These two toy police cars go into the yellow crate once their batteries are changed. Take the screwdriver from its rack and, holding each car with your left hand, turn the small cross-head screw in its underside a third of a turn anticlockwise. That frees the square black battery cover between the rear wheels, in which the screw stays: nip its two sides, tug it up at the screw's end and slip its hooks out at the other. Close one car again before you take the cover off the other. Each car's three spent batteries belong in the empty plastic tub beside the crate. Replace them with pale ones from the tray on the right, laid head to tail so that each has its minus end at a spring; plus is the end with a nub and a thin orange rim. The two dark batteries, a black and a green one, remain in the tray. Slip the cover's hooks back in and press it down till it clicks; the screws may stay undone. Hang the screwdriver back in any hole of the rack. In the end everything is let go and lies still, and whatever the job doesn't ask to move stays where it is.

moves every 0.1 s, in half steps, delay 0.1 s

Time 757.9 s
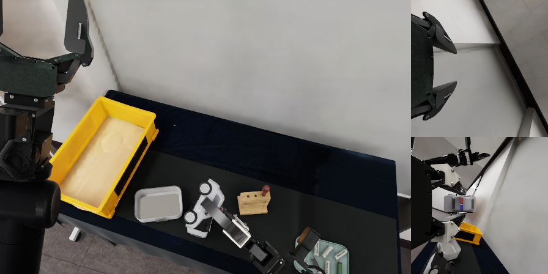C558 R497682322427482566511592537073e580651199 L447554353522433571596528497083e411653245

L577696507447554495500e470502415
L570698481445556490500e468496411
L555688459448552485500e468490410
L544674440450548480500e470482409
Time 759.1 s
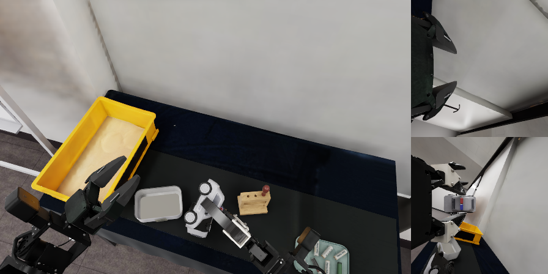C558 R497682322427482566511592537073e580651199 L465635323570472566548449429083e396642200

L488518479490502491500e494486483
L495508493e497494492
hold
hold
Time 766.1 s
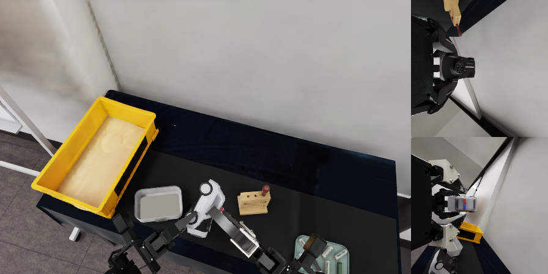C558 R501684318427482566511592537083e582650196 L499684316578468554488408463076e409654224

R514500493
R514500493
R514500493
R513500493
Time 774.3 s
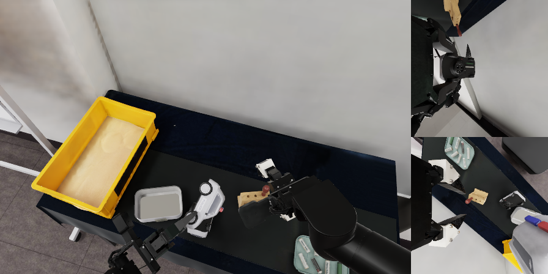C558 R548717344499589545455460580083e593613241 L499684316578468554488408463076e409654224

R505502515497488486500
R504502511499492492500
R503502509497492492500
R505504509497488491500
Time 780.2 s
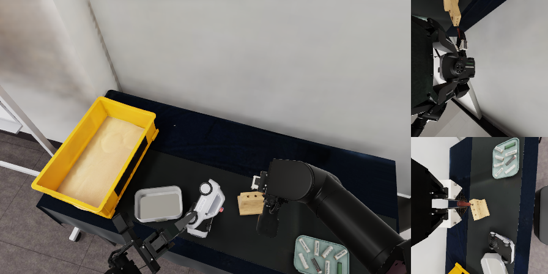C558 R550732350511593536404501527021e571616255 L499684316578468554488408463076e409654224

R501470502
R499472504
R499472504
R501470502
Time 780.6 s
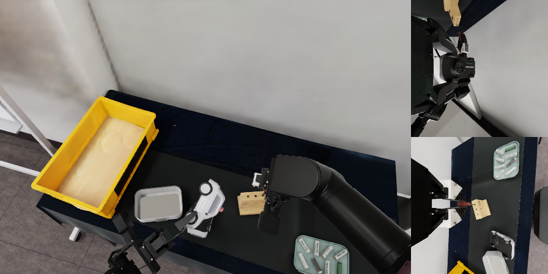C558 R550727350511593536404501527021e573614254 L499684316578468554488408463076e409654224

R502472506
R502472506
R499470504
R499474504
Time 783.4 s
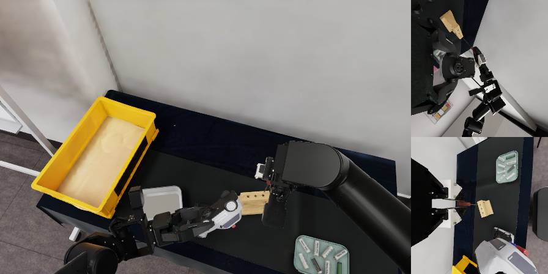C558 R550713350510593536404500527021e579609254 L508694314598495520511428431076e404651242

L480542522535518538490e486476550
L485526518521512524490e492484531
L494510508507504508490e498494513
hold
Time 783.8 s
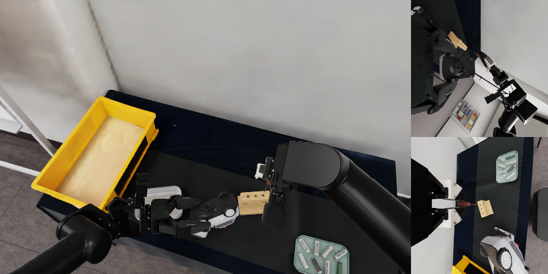C558 R550713350510593536404500527021e579609254 L505701318598516509516448416076e401646251

hold
hold
hold
L506504498504504505490e500498506
L521520486513512519490e500494517
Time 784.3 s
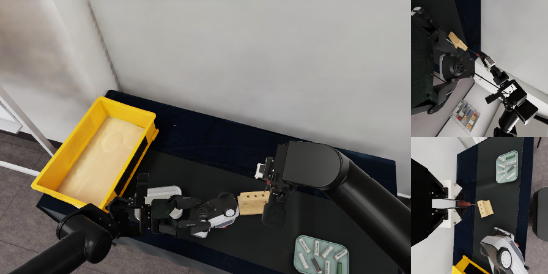C558 R550713350510593536404500527021e579609254 L505702317598516509516448416076e401646252

L536538476525520534490e500488530
L541550473535526545490e501482540
L532556482548528551490e500476547
L517550500556528550490e500472547
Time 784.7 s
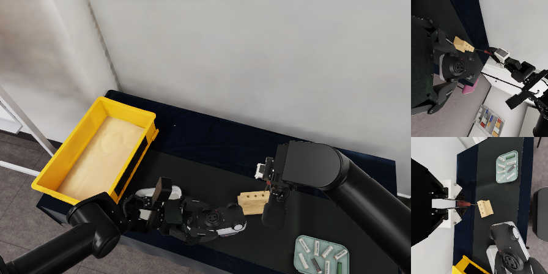C558 R550713350510593536404500527021e579609254 L511712314591542502515472405076e401643258

L504536518558524545490e498472543
L498518530558520537490e496474537
L498504530547516526490e497478529
L501498521531510515490e498486518
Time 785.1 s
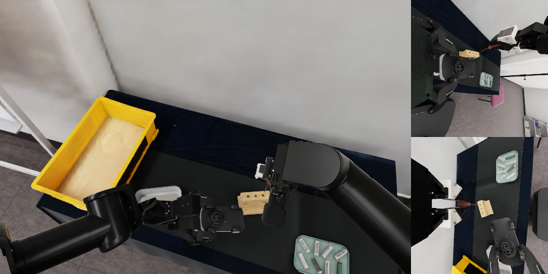C558 R550713350510593536404500527021e579609254 L511719319575565512502515401076e401638266

L503498508513504506490e498494507
hold
hold
hold
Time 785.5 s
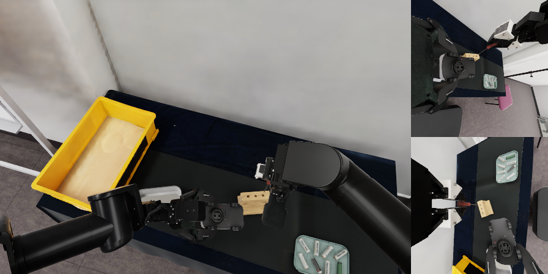C558 R550713350510593536404500527021e580609253 L511719320572567516499524403076e401637267

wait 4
R498500501503500501490e505502496
R493496498503502503490e514504491
R488494489506504504490e523510481
R481488481507508508490e535514473
R475482473508510512490e544516463
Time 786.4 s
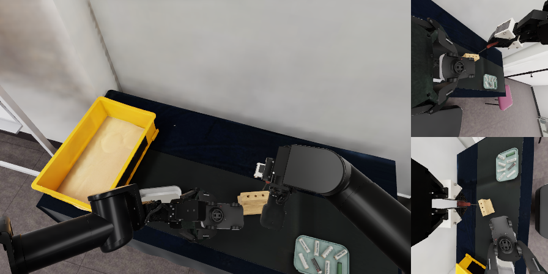C558 R549711350509591540404497529021e583610251 L511719321572567516499525403076e401637267

R473474465509514514490e550516455
R472468452510516516490e553514447
R472462440509516518490e556514442
R476458428506516517490e554512436
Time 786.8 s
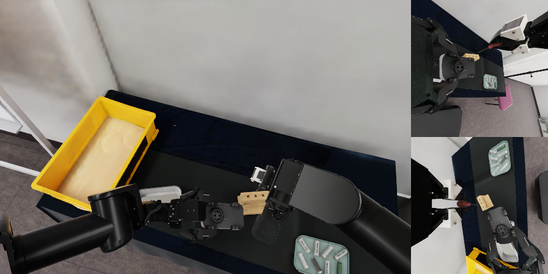C558 R544705343505589545409486539021e592612242 L511719321572567516499525403076e401637267

R478456421504518518490e551508435
R478456414504518518490e546504437
R482458413502516516490e542502438
R485462416498514513490e534500446
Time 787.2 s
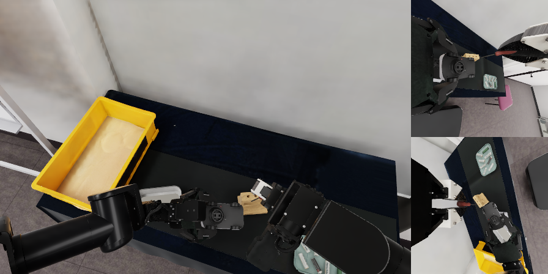C558 R541695329501588548417474550021e601614231 L511719321572567516499525403076e401637267

R487466428498512511490e526500455
R490474442499508509490e521498463
R493486462500504506490e513498476
R498498482e507500489
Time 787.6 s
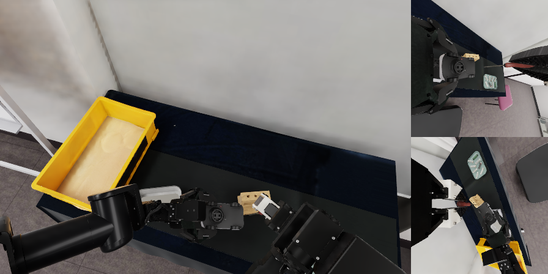C558 R539689317499588547423469556021e606613223 L511719321572567516499525403076e401637267

R499502492
R499502496
R497502497
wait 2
R484508497499504503490e493510505
R455522493500512511490e479532512
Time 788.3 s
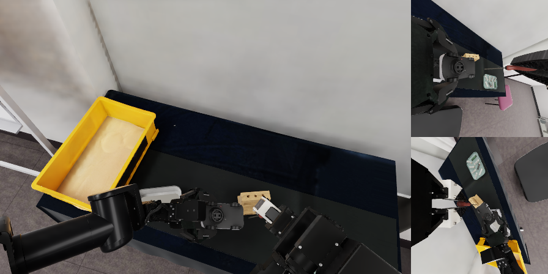C558 R539689315498588548424468557021e607614222 L511719321572567516499525403076e401637267

R426534482500516517490e467550514
R429536474497514516490e469546509
R458522479497506510490e483524506
R487508492
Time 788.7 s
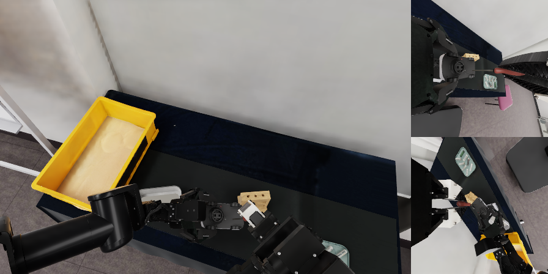C558 R528693314495588548433461564021e602620224 L511719321572567516499525403076e401637267

hold
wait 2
R498502501
R494502502
R491502505
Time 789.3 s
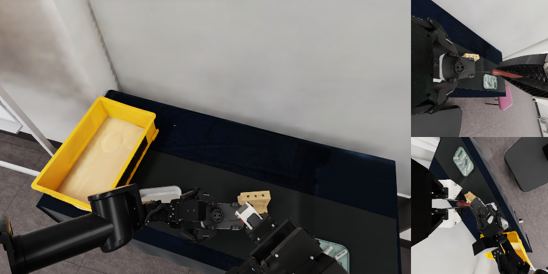C558 R527694313494588548434461564021e602621224 L511719321572567516499525403076e401637267

R492502507
R494502506
R494500506499502498490
R493500505
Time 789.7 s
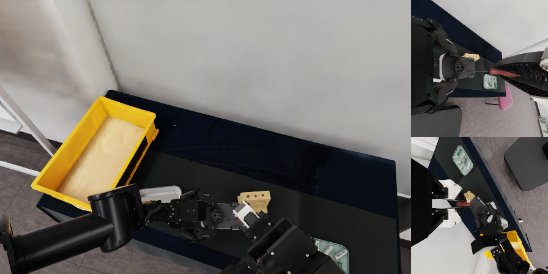C558 R526694314494588548434461564021e600622225 L511719321572567516499525403076e401637267

R493502505
R497506503
R499506503
R499504503
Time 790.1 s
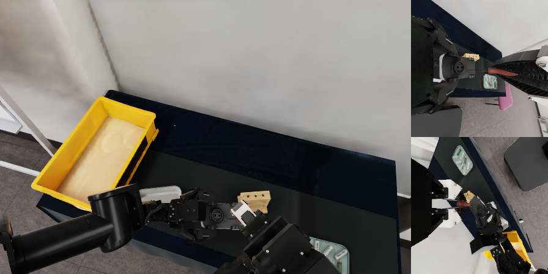C558 R525695315495588548434461564021e599622227 L511719321572567516499525403076e401637267

hold
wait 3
R498504501
R496506499
R496508499
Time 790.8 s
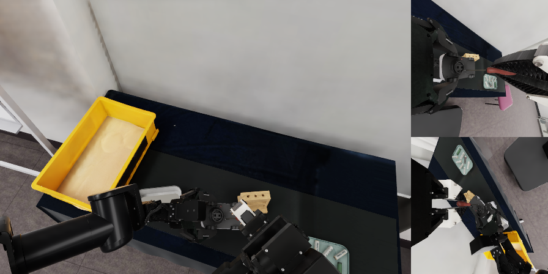C558 R525695315495588548434461564021e599623227 L511719321572567516499525403076e401637267

R496508501
R499506503
R501504502
hold
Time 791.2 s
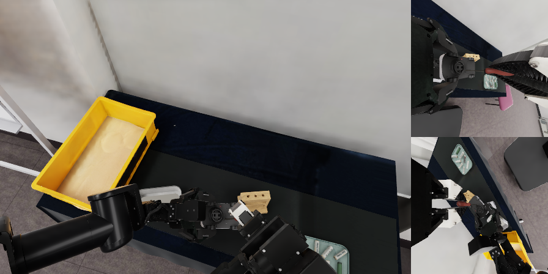C558 R524696315495588548434461564021e598623227 L510719321572568516499525403076e401637267

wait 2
R498502501503488497490
R498502501508474493490
R500500500510470492490 L503496497
R500498500510470492490 L504496499
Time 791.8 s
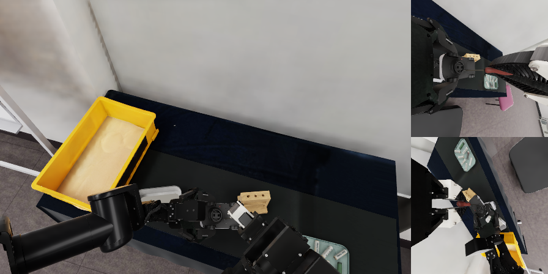C558 R523696316492586551426461555021e600621226 L510720321572568516499525403076e401637267

R499498498510470492490 L504496499
R499498498512470492490 L504496499
R499500498511470490490 L502496499
R499500496509470490490
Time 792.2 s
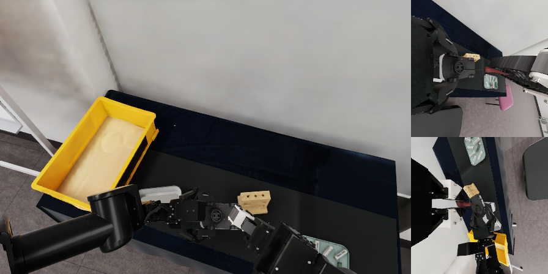C558 R522696316485582555415461534021e605617223 L510720321572568516499525403076e400637267

R499500496510470492490
R501502497510470492490
R501502496509470490490
R501502496509470490490
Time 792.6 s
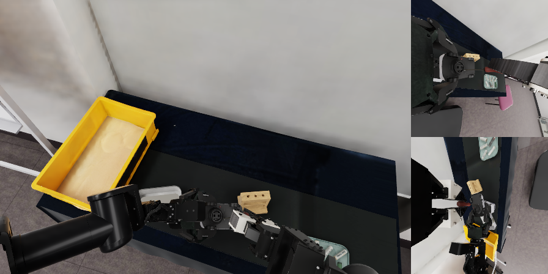C558 R521695317477578558407464512021e608612221 L510719320572568516499525403076e400637267

R501502496509470490490
R501504496509472490490
R501504496509472490490
R500504494510470492490
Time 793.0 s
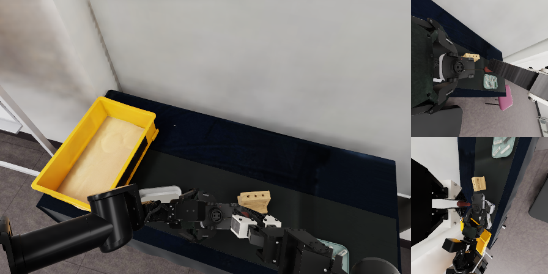C558 R520695317470575558405470489021e610609220 L510719321572568516499525403076e400637267

R502504493508470493490
R502504493507470491490
R500504494509470490490
R500504494509472490490
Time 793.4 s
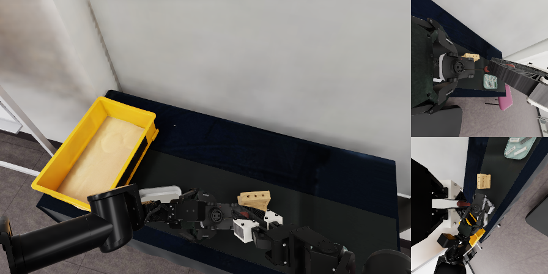C558 R519694316461572557409476467021e611605219 L510719320572568516499525403076e400637267

R502506493509472490490
R502506493509470490490
R504506492509472490490
R504506492509472490490
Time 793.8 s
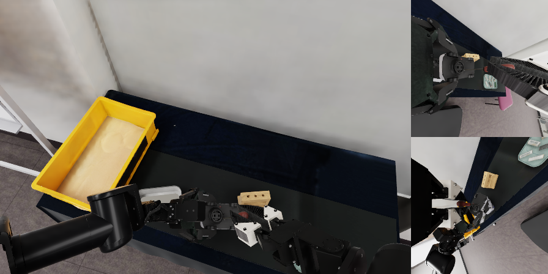C558 R518694316453570553417485446021e612603219 L510719320572568516499524403076e400637267

R503506490509472490490
R504506492507472491490
R504506492507472491490
R502506493509470490490
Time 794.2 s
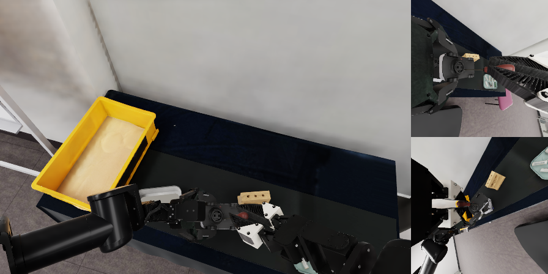C558 R518694315446569548430494429021e612601219 L511719320572567516498524403076e400637267

R502506493510470492490
R502506493510472492490
R502506493509472490490
R500506494509472490490
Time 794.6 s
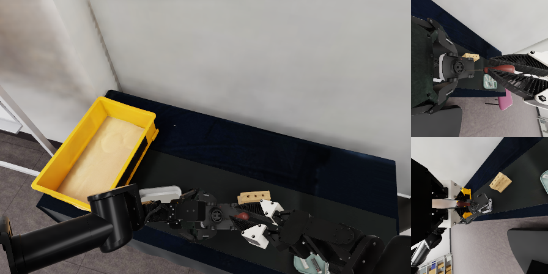C558 R517694314440569541446504416021e612600220 L511719320572567516498524403076e400637267

R500504494510472492490
R500504494510472492490
R500504494510472492490
R501504496510470492490
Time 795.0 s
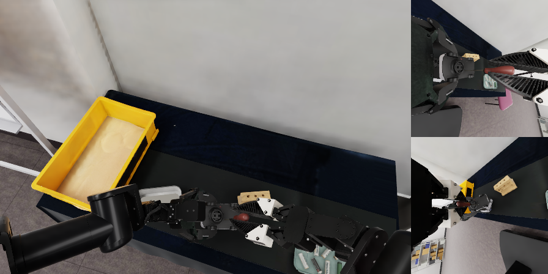C558 R517694313436569534466514407021e612599222 L511719320572567516499524403076e400637267

R501504496510470492490
R501504496512472492490
R501504496512472492490
R501504496510472492490
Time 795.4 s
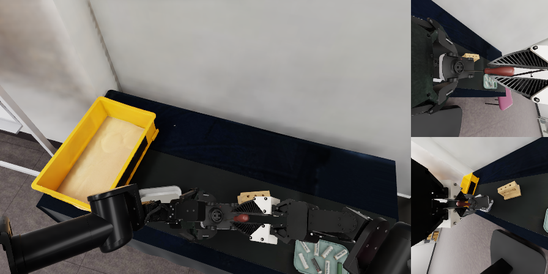C558 R517694312434571526487523404021e611598224 L511719320572567516499525403076e400637267

R501502497504484494490
hold
hold
hold
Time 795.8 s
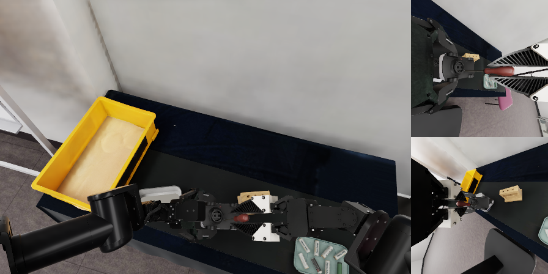C558 R517695312434572522497526404021e610598226 L511719320572567516499525403076e400637267

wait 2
R501498497
R502498499497510503490
R501496502492520507490
R501496502490526508490
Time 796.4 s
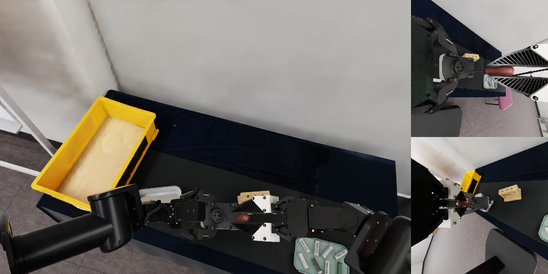C558 R517695312434571523492524403021e610598226 L511719320572567516498525403076e400637267

R501496502489526506490
R503486497495514504490
R506474494
R508468497
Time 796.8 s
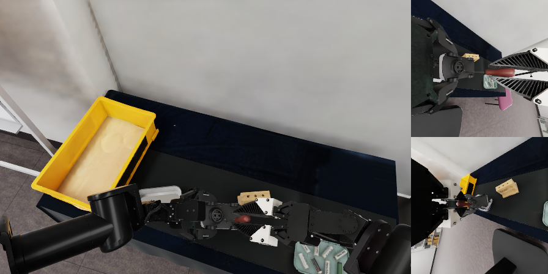C558 R518694311435571528479518404021e611597223 L511719321572567516498525403076e400637267

R504474505
R501482508
R498488507
R498488507
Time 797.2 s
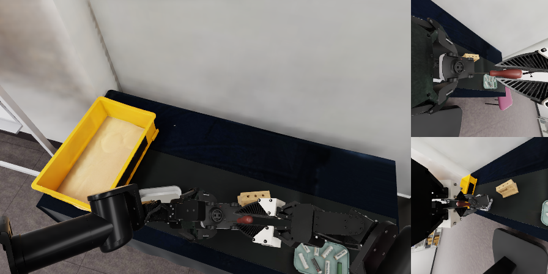C558 R519692310435571528479518404021e612596221 L511719321572567516499525403076e400637267

R498488507
R499490509
R500492506
R499496504
R501498502
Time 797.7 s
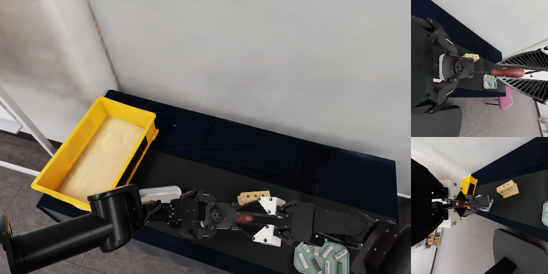C558 R519691311435571528479519404021e612596221 L511719321572567516499525403076e400637267

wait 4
R503498514500506500490e499500503
R514498550500520500490e493504515
R527498592498536501490e485508529
R539500622496548499490e475514543
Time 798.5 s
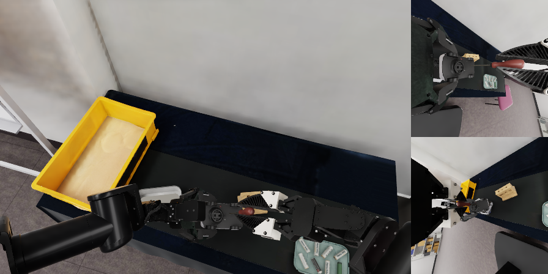C558 R521690318438570535468519407021e611596223 L511719321572567516499525403076e400637267

R548504629493556498490e468518552
R551510613489558498490e463520556
R546520581482556498490e458522555
R535526549478550497490e457522552
